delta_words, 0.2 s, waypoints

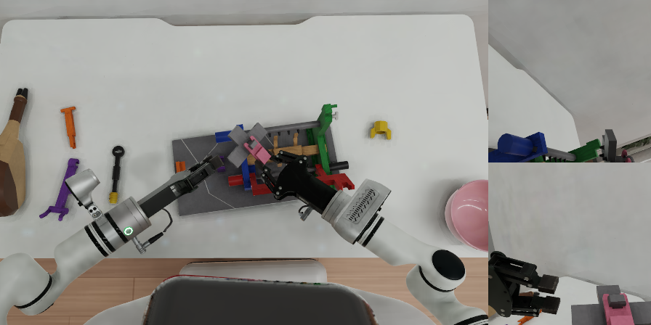R 28 664 150, -78 21 59, 62 9 78, 19. L -70 632 138, 77 21 60, 41 -89 -21, 30. Camera 861, -2 98 22, 100 2 0

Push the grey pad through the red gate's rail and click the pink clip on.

R right 1 up 1 tipaway 0 close 19 L right 3 down 1 away 8 close 8
